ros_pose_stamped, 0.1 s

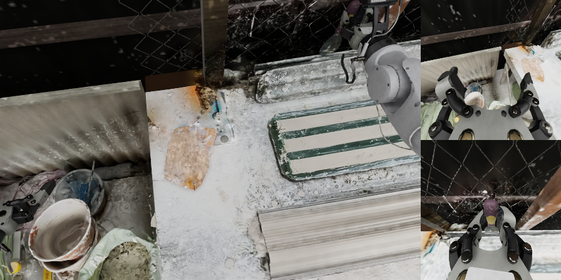R 760 -437 296, 99 0 -16, 0 -100 0, 27. L 460 354 271, 93 -24 -27, -25 -97 -1, 121. Camera 226 6 839, 41 -6 -91, -16 -99 0
right_pose: {position: {x: 0.7598, y: -0.4369, z: 0.2962}, orientation: {x: 0.762, y: 0.003, z: 0.647, w: 0.000}}
right_gripper: {position: 0.0268}
left_pose: {position: {x: 0.4601, y: 0.3537, z: 0.2712}, orientation: {x: 0.790, y: -0.104, z: 0.600, w: 0.073}}
left_gripper: {position: 0.1206}

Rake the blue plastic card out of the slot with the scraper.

right_pose: {position: {x: 0.7578, y: -0.4366, z: 0.2726}, orientation: {x: 0.764, y: 0.003, z: 0.645, w: 0.000}}
right_gripper: {position: 0.0000}
